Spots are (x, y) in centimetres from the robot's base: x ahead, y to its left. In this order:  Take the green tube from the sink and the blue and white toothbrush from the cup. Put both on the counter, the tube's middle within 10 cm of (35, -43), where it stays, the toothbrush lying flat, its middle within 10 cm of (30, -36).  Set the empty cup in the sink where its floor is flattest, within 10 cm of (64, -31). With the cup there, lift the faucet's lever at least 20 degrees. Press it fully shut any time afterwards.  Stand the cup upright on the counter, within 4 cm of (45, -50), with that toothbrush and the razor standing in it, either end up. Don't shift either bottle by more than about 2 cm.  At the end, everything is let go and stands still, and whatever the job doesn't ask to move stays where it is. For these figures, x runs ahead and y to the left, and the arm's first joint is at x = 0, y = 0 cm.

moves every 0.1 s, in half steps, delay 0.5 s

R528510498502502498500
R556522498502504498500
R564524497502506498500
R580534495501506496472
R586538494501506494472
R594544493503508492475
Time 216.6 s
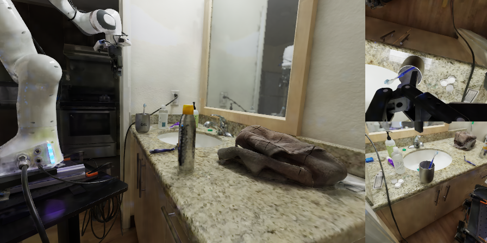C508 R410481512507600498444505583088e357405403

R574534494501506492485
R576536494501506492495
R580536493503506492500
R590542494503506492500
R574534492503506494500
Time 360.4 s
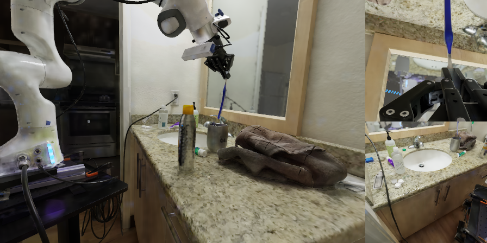C508 R547481438554572544437500578012e398407414

R514548510
R514542510
R513536508
R513532508
R513530508
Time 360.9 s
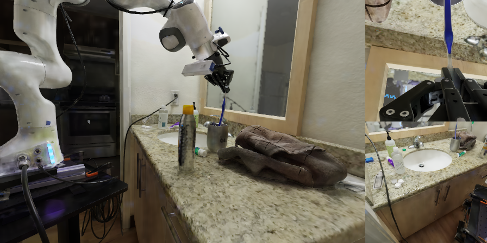C508 R548495439554572544437499578012e404410413

R513530508
R514528510
R512528511
R511524509
R511518509
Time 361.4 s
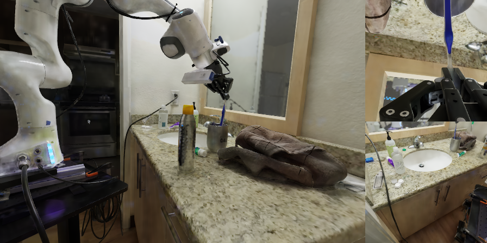C508 R548502439554572544437499578012e407411412

R511514509
R511510509
R511508509
R511508509
R511508509
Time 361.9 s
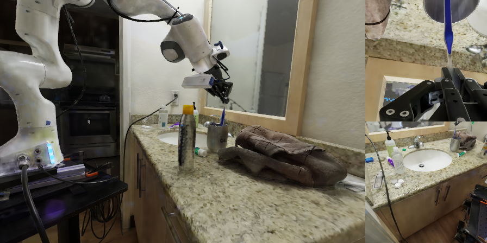C508 R548506439554572544437499578012e409412412

R511508509
R511504507
R512500502
R512496500
R510496497
R504498497
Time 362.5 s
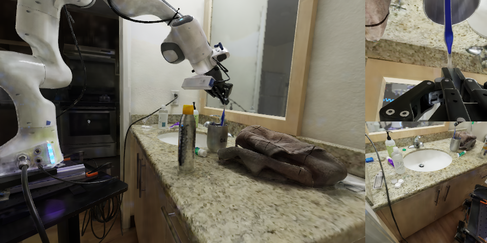C508 R548507439554572544437499578012e409412412

hold
hold
hold
hold
hold
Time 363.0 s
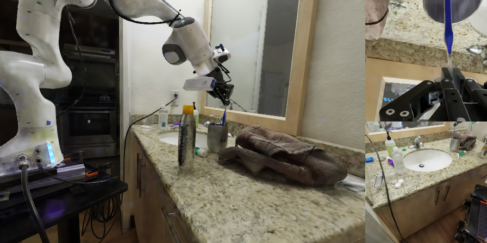C508 R549508440554572544437500578012e411413411

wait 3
R498500500500500500528
R498500500500500500528
R498500500500500500528
R498500500500500500518
R498500500500500500509
hold
hold
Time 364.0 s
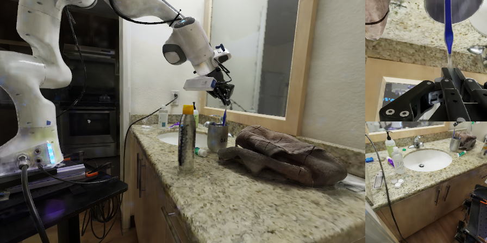C508 R549508440554572544437500578016e411413411

hold
hold
hold
hold
hold
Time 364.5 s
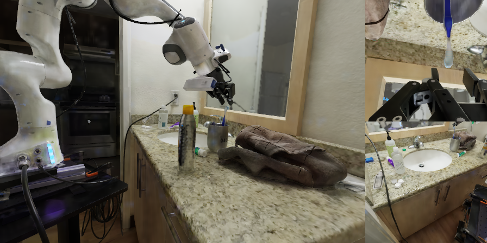C508 R549508440554572544437500578040e411413411

R484474488500500500530
R471448478500500500530
R453414464500500500528
R433390453500500502518
R427394452499502504509
R425408454499502504500
R439448468497502506500
R455482480495502509500
R468506488495502509500
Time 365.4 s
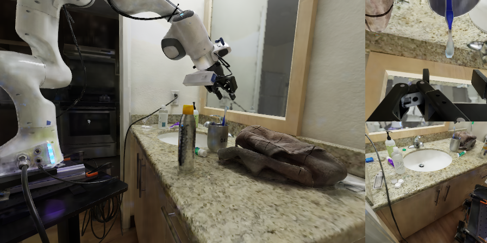C508 R548501438555570545437500577066e407411412

R477516491495502509500
R481516491497502508500
R484512490497502508500
R487506492497502506500
R491500493
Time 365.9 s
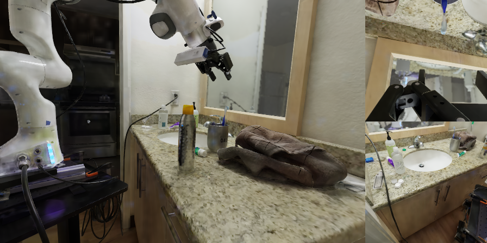C508 R541485432556569546436501577071e394406415

R494498499
R496498501
hold
hold
hold
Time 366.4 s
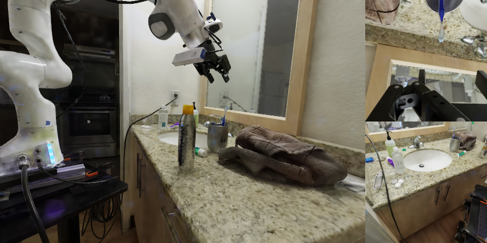C508 R539487431554571545437500577071e394406415

hold
hold
hold
hold
hold
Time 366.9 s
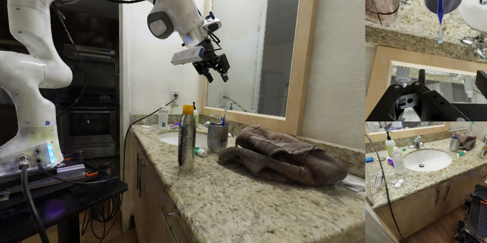C508 R538487431554572544437500578071e392406415

hold
hold
hold
hold
hold
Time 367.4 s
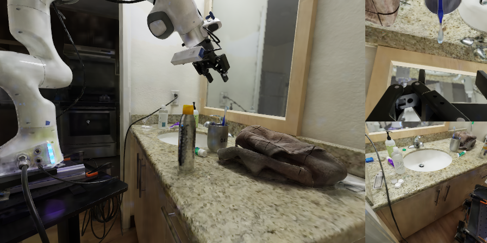C508 R538487431554572544437500578071e392406415

hold
hold
hold
hold
hold
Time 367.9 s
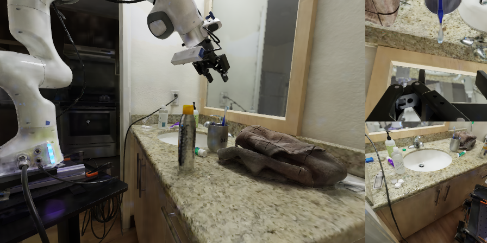C508 R538487431554572544437500578071e392406415

done
